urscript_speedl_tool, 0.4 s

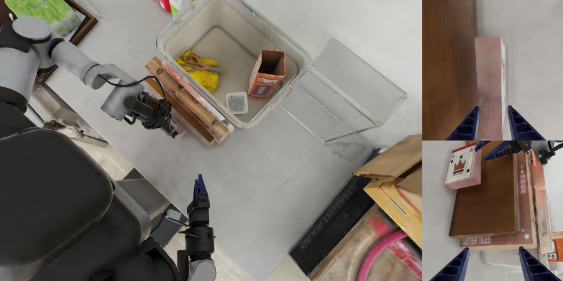R -48 834 -22, -13 34 93, 27 -89 36, 53. L -173 912 201, 28 96 -7, -69 15 -71, 32. Camera 1019, 0 99 13, 100 0 0

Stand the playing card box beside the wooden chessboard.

speedl(in_tool([0.000, 0.000, 0.000, 0.00, 0.00, 0.00]), a=5) # right
rq_move(127) # right
speedl(in_tool([0.035, 0.051, -0.145, -0.01, 0.01, 0.01]), a=5) # left
rq_move(114) # left
